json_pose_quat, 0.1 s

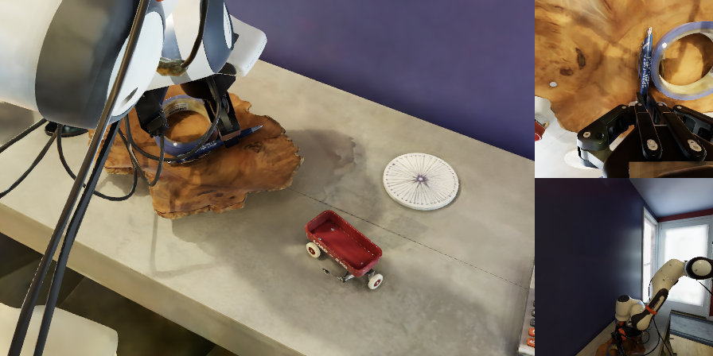R 621 260 41, 19 -8 -98, 44 90 1, 11. Camera 72 -363 862, 48 47 -74, 70 -71 0
{"arm": {"position": [0.621, 0.260, 0.041], "rotation": [0.100, 0.225, 0.969, -0.019], "gripper": 0.011}}

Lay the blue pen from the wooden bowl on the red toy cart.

{"arm": {"position": [0.620, 0.259, 0.043], "rotation": [0.100, 0.225, 0.969, -0.023], "gripper": 0.000}}
